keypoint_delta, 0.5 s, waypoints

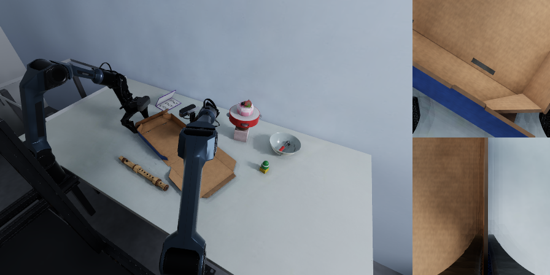R -72 636 735, -37 82 43, 76 0 65, 2. L -313 618 779, 30 95 -8, -31 1 -95, 100. Camera 657, 0 67 74, 100 0 0

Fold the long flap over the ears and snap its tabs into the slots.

R498502500502500502496500496 L520499501468502496515500485
